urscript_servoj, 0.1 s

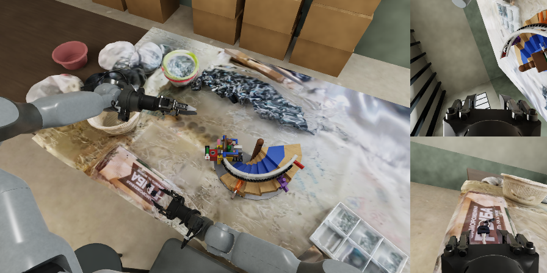R joints -6 65 -79 97 38 7 8, 329 264 25, 16 95 -27, 96 -9 25, 49. L joints 121 35 -54 -76 41 -31 -70, 560 211 316, 26 -97 -5, 33 14 -93, 44. Camera 135 -39 949, 47 23 -85, 44 -90 0
servoj([-0.1080, 1.1316, -1.3742, 1.6859, 0.6710, 0.1278, 0.1438]) # right
rq_move(116) # right
servoj([2.1037, 0.6144, -0.9372, -1.3322, 0.7180, -0.5462, -1.2143]) # left
rq_move(129) # left

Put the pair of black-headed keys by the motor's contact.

servoj([-0.1127, 1.1597, -1.3698, 1.6626, 0.6773, 0.1230, 0.1426]) # right
rq_move(115) # right
rq_move(127) # left
